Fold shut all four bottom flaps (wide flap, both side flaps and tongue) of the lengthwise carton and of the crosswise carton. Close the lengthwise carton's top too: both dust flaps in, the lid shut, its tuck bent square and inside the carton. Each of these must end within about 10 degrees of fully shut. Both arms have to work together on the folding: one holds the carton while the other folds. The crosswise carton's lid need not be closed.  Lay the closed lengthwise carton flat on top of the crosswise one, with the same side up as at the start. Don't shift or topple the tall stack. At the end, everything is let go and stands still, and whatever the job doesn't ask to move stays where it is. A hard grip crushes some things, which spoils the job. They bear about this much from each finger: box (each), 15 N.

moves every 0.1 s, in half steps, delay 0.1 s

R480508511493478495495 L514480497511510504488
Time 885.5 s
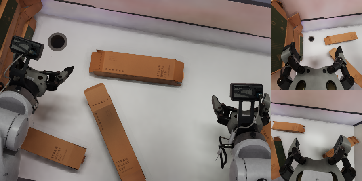C579 R564772304502558581600498499121e557768183 L447770327524559577596499470121e416764207

R459514520487456489495 L527458494523520509488
R459514528486450485492 L532452489527524510481
R459516528484448485495 L532452489525524511487
R461516527484448485493 L532454489525524511481
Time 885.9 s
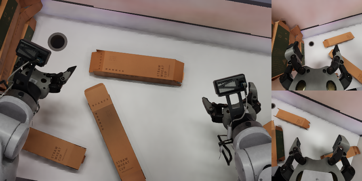C579 R552776308477569569592491539112e567766194 L454759325535545582588513455097e411763204

R463514529486450485495e570468574 L533452491527524510487
R462514529486450485492e570460581 L530454489525524511480
R463516529485448481495 L532452489525524511487
R462516529486448483493 L532452489527522510481
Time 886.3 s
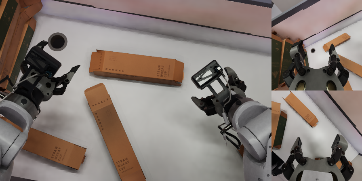C579 R543780313462578549569489572104e577758210 L461748323547532583578529445073e405761204

R456516531484448485495e532444597 L532454489527524510487
R449520536484450485493e523436603 L528462489523522509484
R452524540486448483495 L521466493518516508490
R434532546487452487495 L518472496513512505491
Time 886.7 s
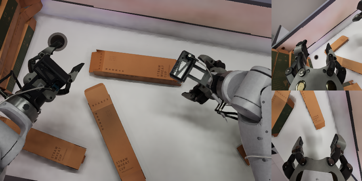C579 R534785318456586527540492591097e579749227 L466741321555523580569541440056e401760205

R415540552487458489500 L514478497511510504495
R414542546490468492500e470406601 L508490498507504503500
R436538541494478491500e478388591
R470532531495486489500
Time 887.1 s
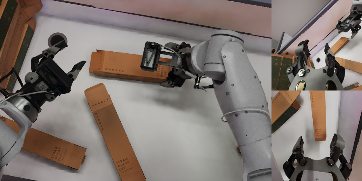C579 R516793326454588510517498599095e571735246 L467738321558520579566546440051e399759207

R483522524497488488500
R489510515499494494500
R504502509501498494500
hold
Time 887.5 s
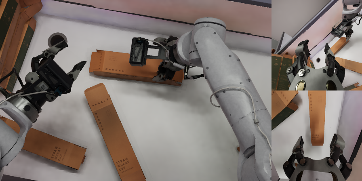C579 R514796329458590507512498599095e567723254 L468738321558520579566546440051e399759207

hold
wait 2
R478516501500500500495
R456532504500500500495
R451548499500498500494
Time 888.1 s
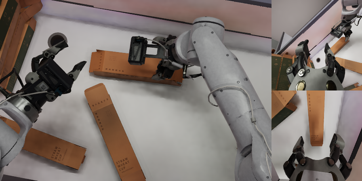C579 R510799330458590507512498599091e563724255 L468738321558520579566546440051e399759207

R459556499
R479556499
R489550496
R502538498
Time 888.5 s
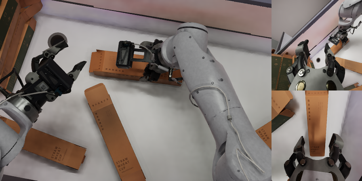C579 R504809330457590507512498599088e553726256 L468738321558520579566546440051e399759207

R504528499
R502514502500500498495
R502506502499500496495
R502500502500500498491
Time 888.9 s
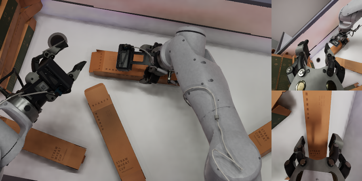C579 R505813330458590507512498599084e548726256 L468738320558520579566546440051e399759207

R500500500500500500491
R502500500500500500491
R502500500500500500491
R502500502500500500491
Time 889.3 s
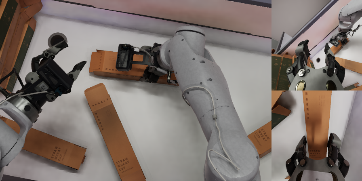C579 R505812330458590507512498599072e548725256 L468738320558520579566546440051e399759207

R500500502500500500491
R500500500500500500491
R500500498500500500491
R500500500500500500495
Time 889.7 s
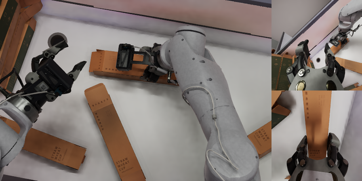C579 R505812330458590507512498599067e548725257 L468738320558520579566546440051e399759207

R500502500500500500495
R500502500500500500495
R500500498500500500506
hold
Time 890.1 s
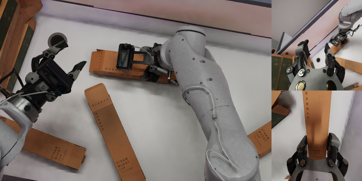C579 R505812330458590507512498599067e548725257 L468738320558520579566546440051e399759207

hold
hold
hold
R512450499
R526398498
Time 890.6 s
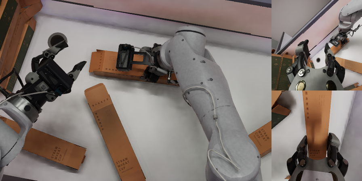C579 R505810329459591506512499599067e554723256 L468738320558520579566546440051e399759207

R534368496500510510500
R532376489498522517500
R525414474496536526500
R515444468493548532500
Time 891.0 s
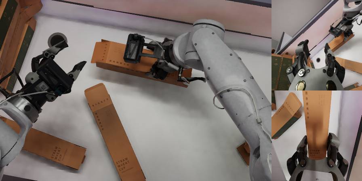C579 R509787327449585512528503596067e576718252 L468738320558520579566546440051e399759207

R511472457489550533500
R508480455490550535500
R504482456490550537500
R506484455490550535500
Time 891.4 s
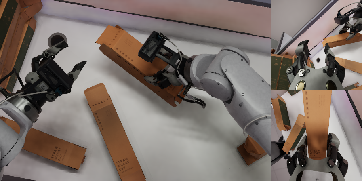C579 R511781320436570531562524575067e594722237 L468738320558520579566546440051e399759207

R505486458490550535500
R505488460490550535500
R507490466490550535500
R505490468490550535500
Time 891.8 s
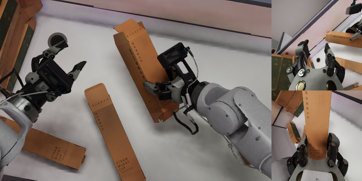C579 R512778315434557549575543550067e602727224 L468738320558520579566546440051e398758204

R504494472488550536500 L520518454514508507500
R502496475488550536500 L543536408526516517500
R503498479490550535500e495546444 L555558383527520520500
R503498479490550537500e488552445 L555556381529520518500
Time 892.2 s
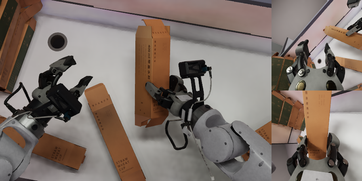C579 R515776312446544572572568512067e603736212 L475744304564510576554565446051e392752192

R501500479488550538500 L555560379527520519500
R499500480488548538500 L555560381527520519500
R496496482490548537500 L557568389527520520500
R498498482488550538500 L559578396529520520500
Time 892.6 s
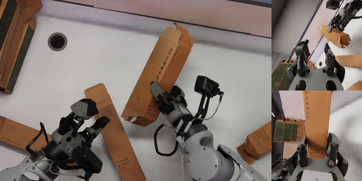C579 R517775310463538585555583486067e598745204 L485753284572502570540581457051e387745183

R494496483491542533500 L549584438522516516500
R493496485492534527500e443556464 L539588473516514515500
R493496489494526520500e450544470 L527566500514508509500
R494496491496520517500 L518550506512506506500
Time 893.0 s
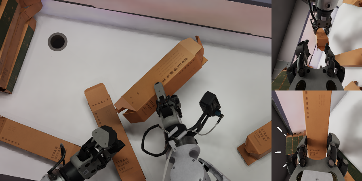C579 R518775307480538590532590470067e590754198 L493769275578500563527590466051e387745183

R495498495498510511500 L509526504505502503500
R496496499 L503508503
hold
hold
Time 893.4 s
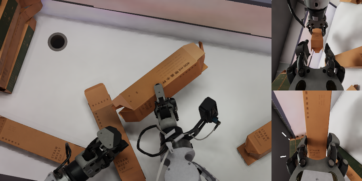C579 R517775307483538591527591468067e587757196 L494772276579500562526591468051e389748186

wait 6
L519496502500500500470
L536490504500502500470
L540490515500502500461
L536496525502500500476
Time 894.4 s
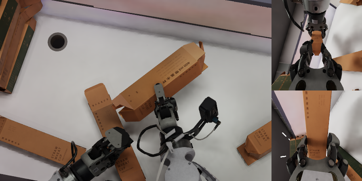C579 R517775307483538591527591468067e587757196 L500771277579500561525591467011e392750187

L515508538502500500490
L496520546
L483524553
L481524553
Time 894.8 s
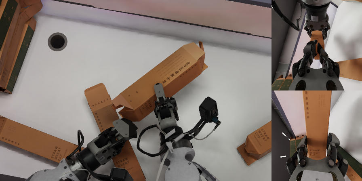C579 R517775307483538591527591468067e587757196 L501773286579499561526591468000e395754193

L482522547
L483520543
L484514528
L481510517
